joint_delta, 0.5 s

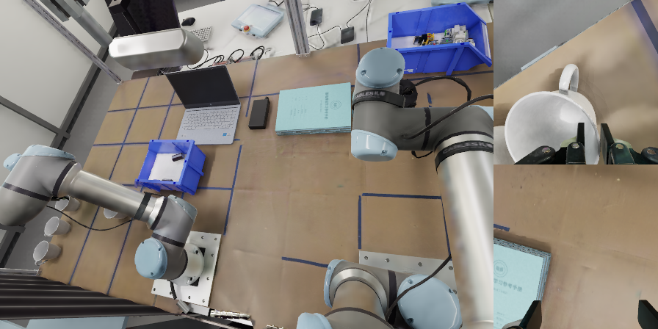R joints 86 -104 121 -120 -86 73, 438 -251 236, 21 5 -98, -95 -23 -22, 88. L joints -11 -132 -73 -60 102 19, 219 1103 67, -19 11 -98, 84 -49 -22, 18. Camera 4 -215 927, 39 37 -84, 15 -93 -34

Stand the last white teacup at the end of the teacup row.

L493523511466501498524
